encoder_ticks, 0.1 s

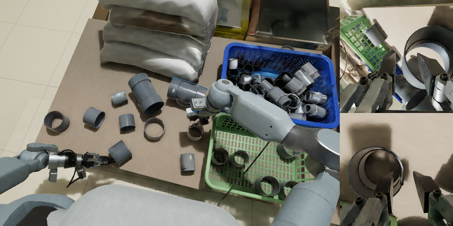R joints 7 57 -65 84 7 -27 -63, 449 -66 69, -7 20 -98, 94 34 0, 27. L joints 109 -13 -19 -91 105 -2 -55, 202 274 80, 22 -86 -46, 45 50 -74, 27. Camera 107 -6 1026, 36 7 -93, 18 -98 0
2127,2698,1309,3003,2132,1740,1336,27,3290,1897,1832,1017,3240,2022,1419,27

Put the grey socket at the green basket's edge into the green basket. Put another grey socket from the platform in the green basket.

2111,2707,1305,2988,2128,1747,1350,20,3250,1871,1852,1010,3259,1998,1430,20
